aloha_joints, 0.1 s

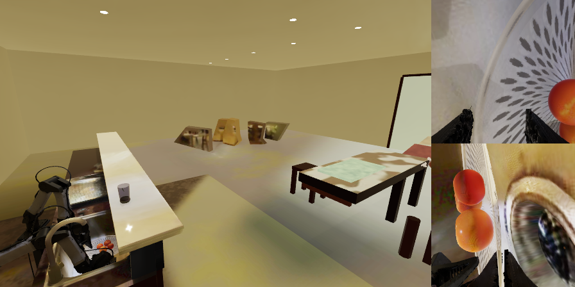R joints 19 166 92 18 -65 44, 409 74 -156, -7 93 -36, -9 -37 -93, 5. L joints -19 127 37 18 -15 -114, 306 165 -142, 35 13 -93, 92 10 37, 42. Camera 849 -1144 848, 23 94 -24, 97 -24 0
[-0.333, 2.215, 0.644, 0.313, -0.259, -1.989, 0.45, 0.332, 2.894, 1.612, 0.320, -1.132, 0.772, 0.05]

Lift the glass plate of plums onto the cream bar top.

[-0.341, 2.241, 0.646, 0.344, -0.267, -1.998, 0.38, 0.332, 2.894, 1.612, 0.320, -1.131, 0.772, 0.00]
